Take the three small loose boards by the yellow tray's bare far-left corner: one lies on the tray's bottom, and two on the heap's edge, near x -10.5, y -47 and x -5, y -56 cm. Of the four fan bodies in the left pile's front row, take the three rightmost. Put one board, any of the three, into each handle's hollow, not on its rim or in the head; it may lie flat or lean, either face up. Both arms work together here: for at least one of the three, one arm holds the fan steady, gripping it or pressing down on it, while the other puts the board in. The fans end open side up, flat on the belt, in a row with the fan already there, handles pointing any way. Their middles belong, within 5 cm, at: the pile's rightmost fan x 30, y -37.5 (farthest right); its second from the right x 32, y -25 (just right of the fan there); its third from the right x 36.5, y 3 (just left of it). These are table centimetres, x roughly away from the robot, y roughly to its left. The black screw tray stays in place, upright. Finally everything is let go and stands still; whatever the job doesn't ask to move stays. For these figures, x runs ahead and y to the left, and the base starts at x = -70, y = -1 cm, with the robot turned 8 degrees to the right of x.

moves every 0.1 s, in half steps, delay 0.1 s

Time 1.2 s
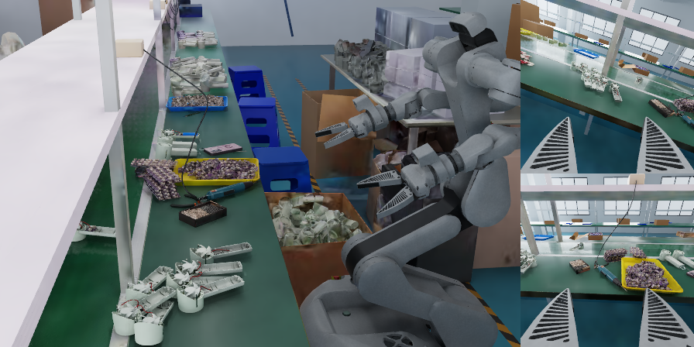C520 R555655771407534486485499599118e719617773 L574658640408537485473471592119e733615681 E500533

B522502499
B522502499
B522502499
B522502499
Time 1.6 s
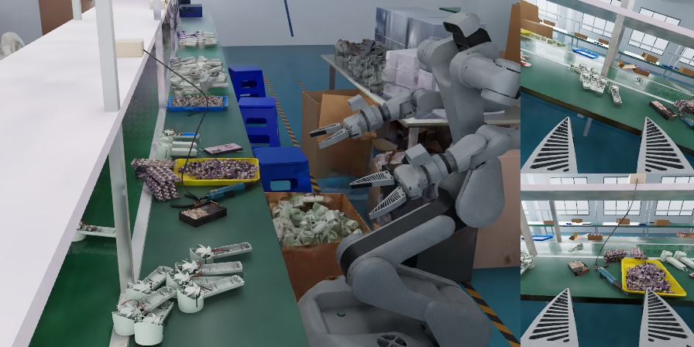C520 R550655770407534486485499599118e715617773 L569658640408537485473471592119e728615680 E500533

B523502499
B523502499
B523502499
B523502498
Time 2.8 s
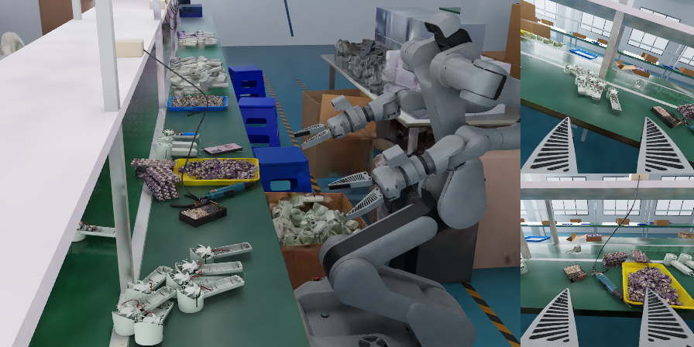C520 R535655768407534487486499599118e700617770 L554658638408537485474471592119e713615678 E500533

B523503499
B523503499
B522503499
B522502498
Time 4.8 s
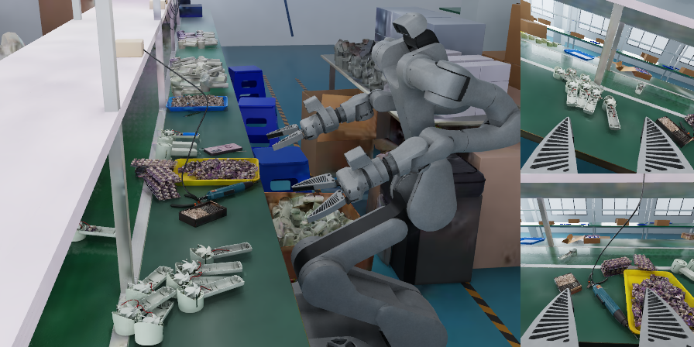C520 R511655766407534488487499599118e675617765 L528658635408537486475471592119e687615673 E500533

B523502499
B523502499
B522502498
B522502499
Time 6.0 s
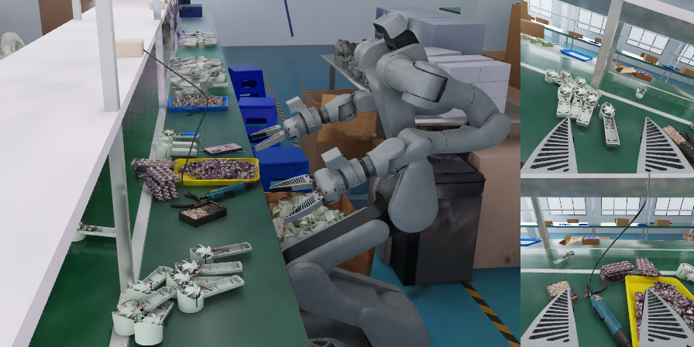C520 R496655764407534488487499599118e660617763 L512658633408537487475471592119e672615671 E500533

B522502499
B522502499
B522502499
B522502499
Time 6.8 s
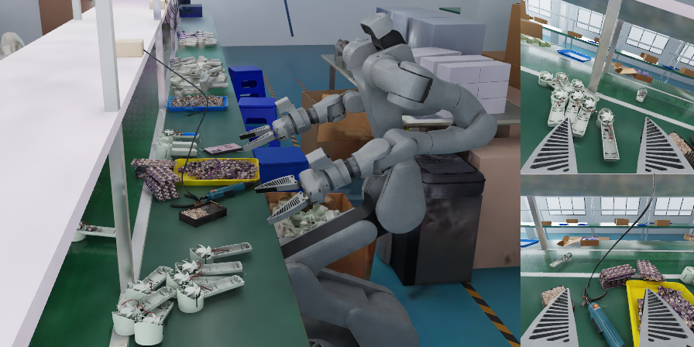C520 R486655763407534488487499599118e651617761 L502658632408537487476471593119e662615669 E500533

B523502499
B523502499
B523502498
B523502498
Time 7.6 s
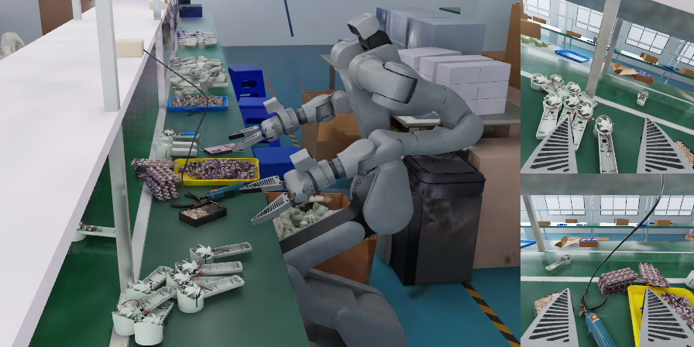C520 R476655762407534489488499599118e641617759 L492658631408537488476471593119e652615667 E500533

B522502499
B523502499
B523502499
B523501499
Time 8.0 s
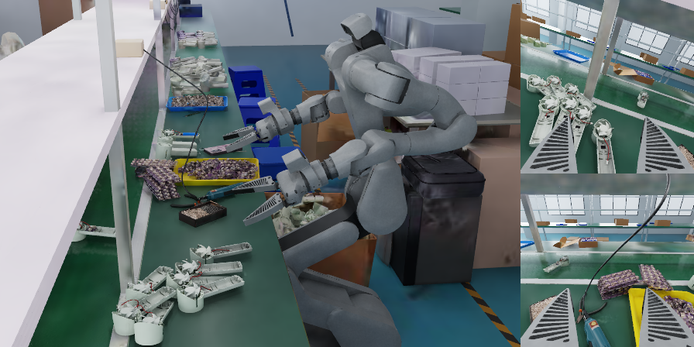C520 R471655761407534489488499599118e636617759 L486658630408537488476471593119e647615666 E500533

B523501499
B522501499
B522501499
B522501499
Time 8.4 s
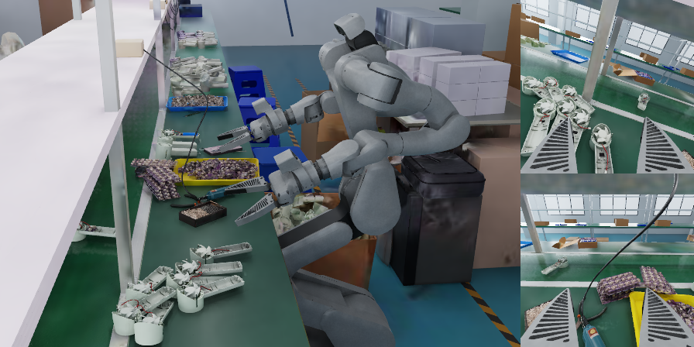C520 R466655761407534489488499599118e631617758 L481658630408537488476471593119e641615665 E500533

B522501499
B522501499
B517501499
B512501499
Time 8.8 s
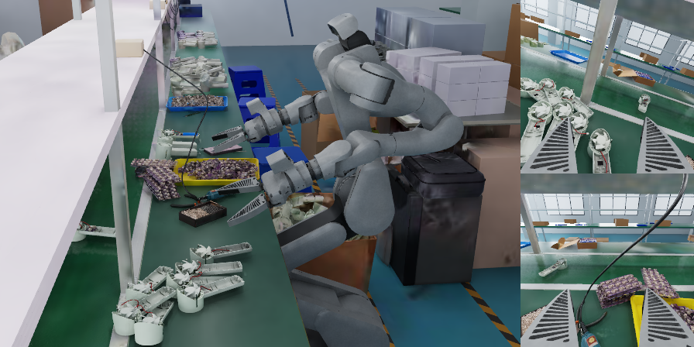C520 R461655760407534489488499599118e626617757 L476658629408537488476471593119e637615665 E500533

B508500499
hold
hold
hold
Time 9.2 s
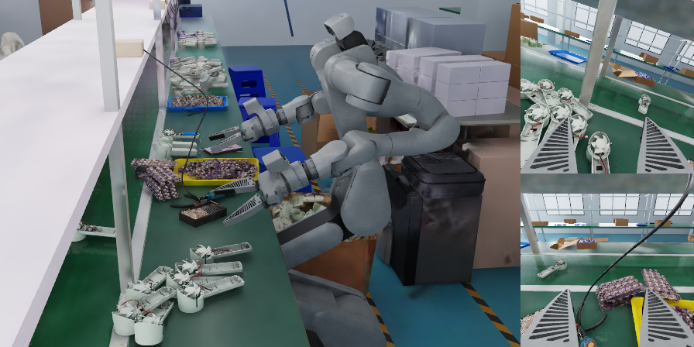C520 R459655760407534489488499599118e624617757 L474658629408537488477471593119e634615664 E500533

hold
hold
R500508516501500494460 L502504502500500498460
R501516532501500488460 L504506504498500498460
R499524556502500482460 L509514509497498494460e516486459
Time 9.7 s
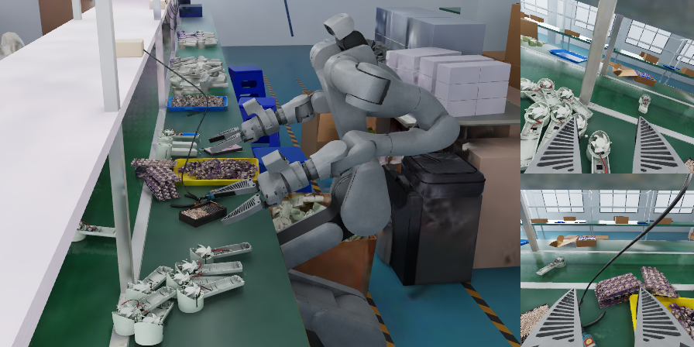C520 R460657762408538490488499599087e622620757 L474659629408537488476471593087e634615663 E500533

R499534574502498476465 L515524509495498489478e519482446
R495534578500500474473e400614557 L520534522493500485486
R491530573500500474494e380610579 L522538526493498485500
R484528565502500476500 L526546525492496481500e506496462
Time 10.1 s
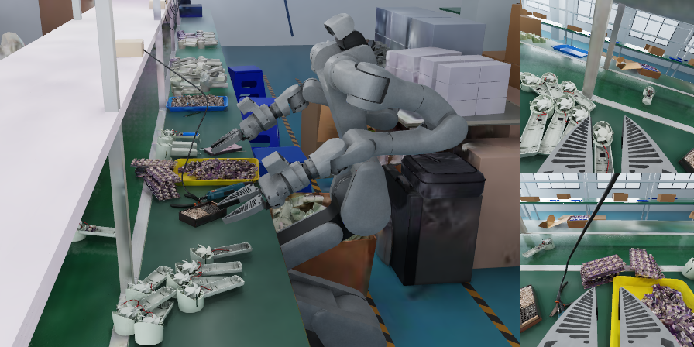C520 R461665778417554490489500599037e608636765 L477664632411544485473477593052e636613656 E500533

R480530562502502476500 L530552525492496479500e500506460
R480522546502502482500 L529554529490498479500
R482514539503502486500 L530552527490496479500
R489518537503504486500e470468612 L528548525492496479500
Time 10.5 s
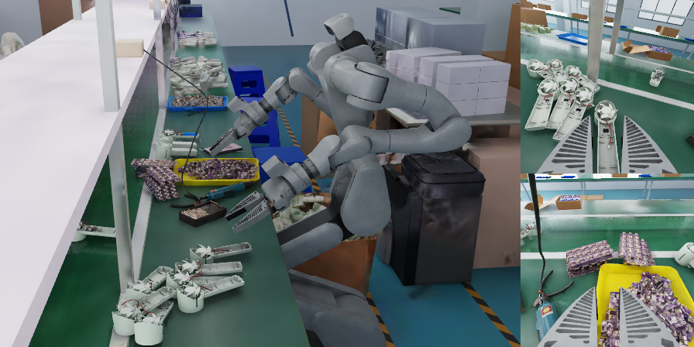C520 R458671788425566491490502599037e588647783 L483675637419555479466487593052e636615652 E500533

R488522541503504486500e467468595 L522542522492496483500
R482524545503506484500 L518536518493496485500
R478526542501508484500 L517532516495498487500
R462530545502512480500e419476571 L511524511495498491500
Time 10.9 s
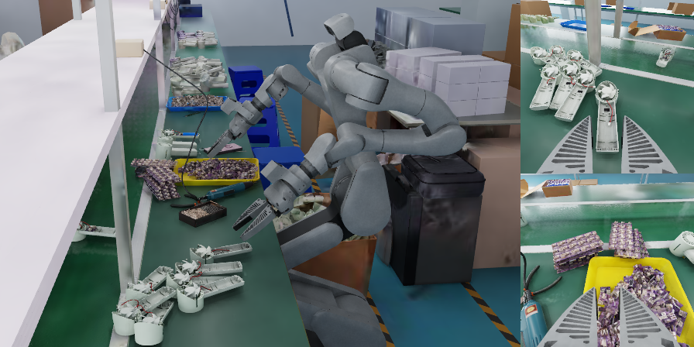C520 R456675794431572494493502600037e582642799 L487683641426562474463495593052e633619653 E500533

R452538542502516478500e414458582 L509520509497498492500
R439534551502522478500 L507514507499500494500
R437534550502522476500 L504506502498500498500
R448520537503516484500e432428566
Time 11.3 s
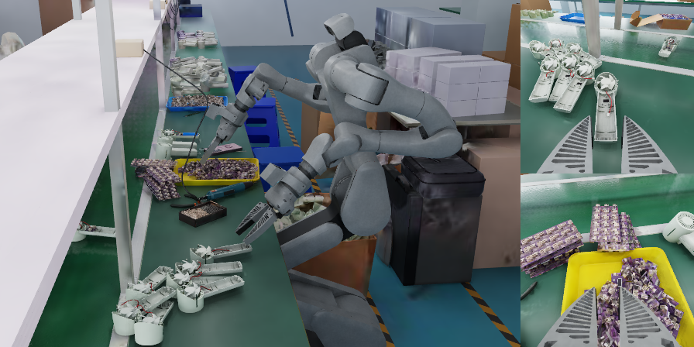C520 R449684802443582501505502600037e566636813 L489687643430566472462499593052e631622654 E500533

R461506531503512492500e459430552
R487508511501504494500
R500506504
R502504496
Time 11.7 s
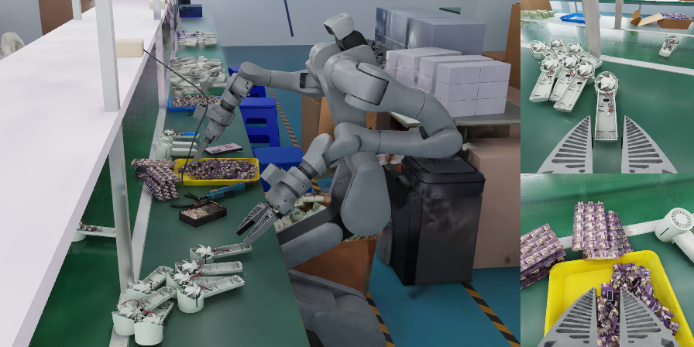C520 R441687808450587506513500599037e556625823 L489687643430566472462500593052e631622654 E500533

R505504494
R505504494
R504504496
R502502496
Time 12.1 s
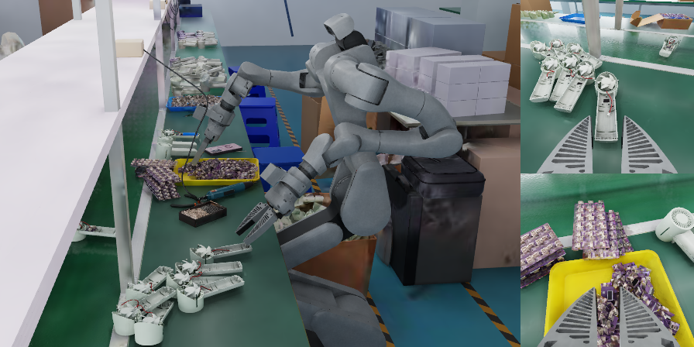C520 R441687807451587506513500599037e556624823 L489687643430566471462500592052e631622654 E500533

hold
hold
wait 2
R498514502500504500500 L496514496
R494526501500506500500 L491526493
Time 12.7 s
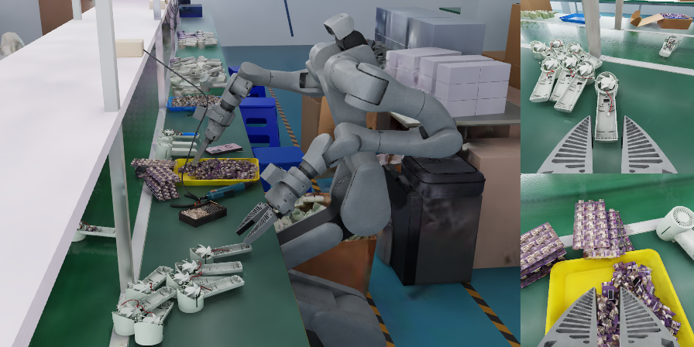C520 R442688807451587506513501599037e556624823 L489688642430566471462500592052e631623654 E500533

R487530509e503480512 L484532495
R483528510e502470516 L482532494
R493530511 L484528497
R493524509 L488522499
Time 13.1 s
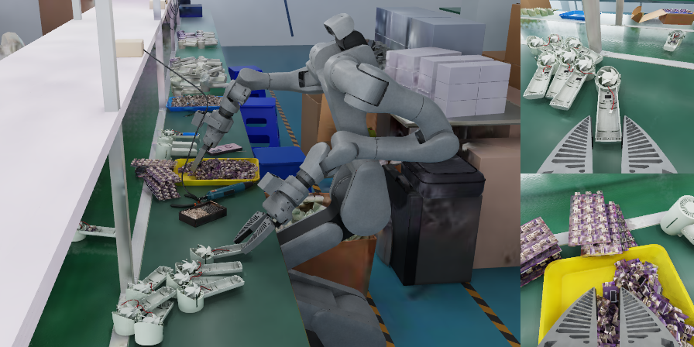C520 R440694807451587506515502599037e556622825 L487694641431566471462501593052e630625654 E500533

R493510507 L492510499
R491498507e497486508 L494502499
R493496505e499486508 L496498502
R495496508
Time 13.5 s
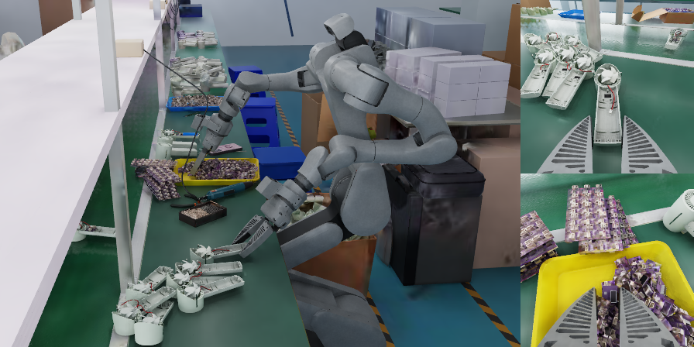C520 R440697807452587506515501599037e556621825 L486696641430566471462500592052e628626655 E500533

R495494506
R495494506
R496496504
hold
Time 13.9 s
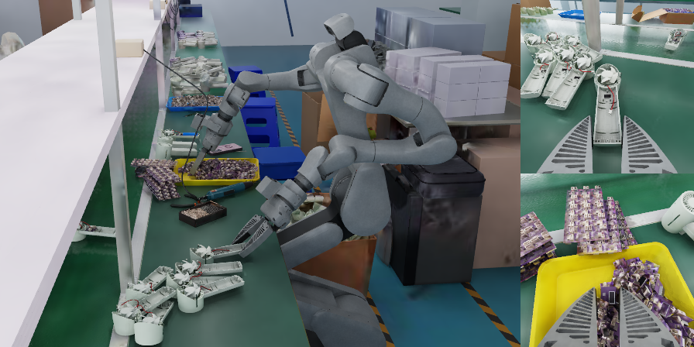C520 R439696807451587507516501599037e556620826 L486696641430566471462500592052e628626655 E500533

hold
hold
R500498500502502500463 L500500500500500500460
R500498500502502500463 L500500498500500500460
R501500494500500500477 L500500498500500500460
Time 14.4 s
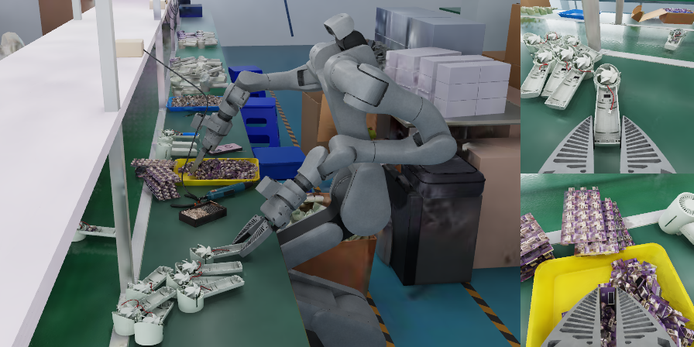C520 R439696808451587508517500599024e556620826 L486696641430566471462500592046e628626655 E500533

R503502494498500500477 L500500500500500500460
R502502496498500500477 L500500500500500500460
hold
hold
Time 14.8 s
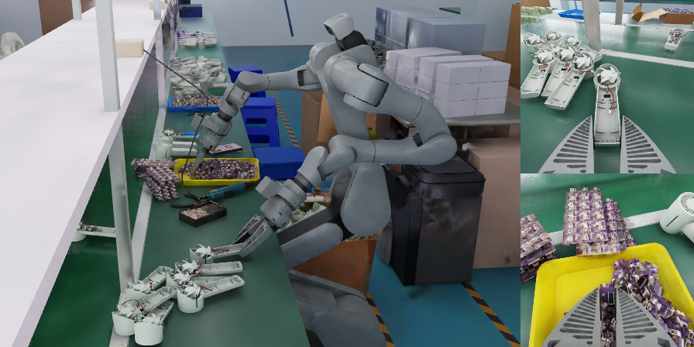C520 R439696808451587508516501599024e556620826 L486696641430566472462500593046e628626655 E500533

R502484500 L500494500
R500466500 L500488502
R514442483501496506490 L499476506
R529428465503494512490e546482506 L499466506
R565458428502490518490e599504489 L499460510
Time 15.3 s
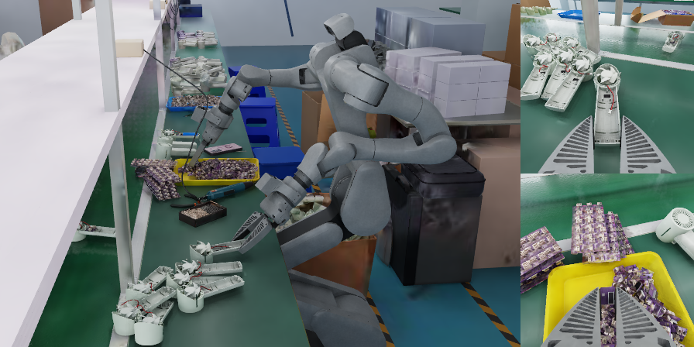C520 R439686806447585508515501599024e559620825 L486693642430566472462499593046e628627655 E500533

R589492404502486522490 L499460514498502500490
R594498394500478522490 L496464526498510500490e496508480
R590492394498474522490 L495466536498516500490
R586492396499464514490 L492478547500520502490
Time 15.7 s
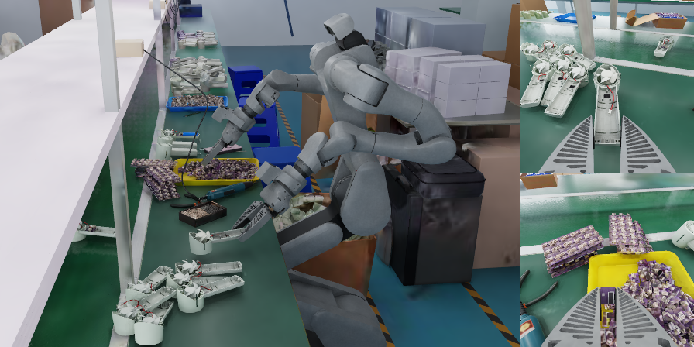C520 R453681787433575501502500600024e582622819 L486686647429566475466500594046e627628653 E500533

R587496390497456506490 L491488551500524502490
R573494404502450500490 L491494555498526502490
R564494412502448496490 L491494553498526502490
R550492412505448494490 L491496555498526502490
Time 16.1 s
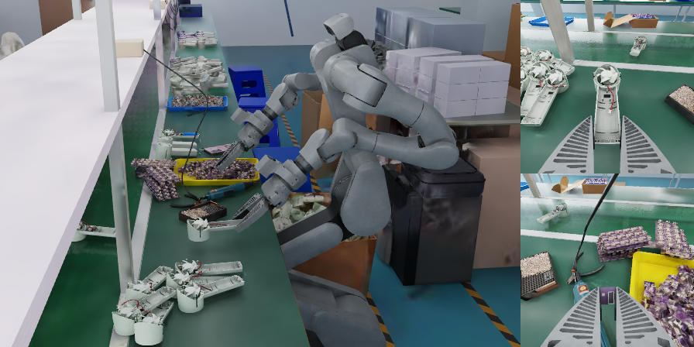C520 R468678765433571478470501595024e598615815 L484684658426566487482499598046e626629646 E500533

R543490405507448493490 L491496553498526500490
R530488396509446493490 L491494555500526500490
R520486385509444493490 L489492553500526502490
R502484394511450495490 L489494555500526502490
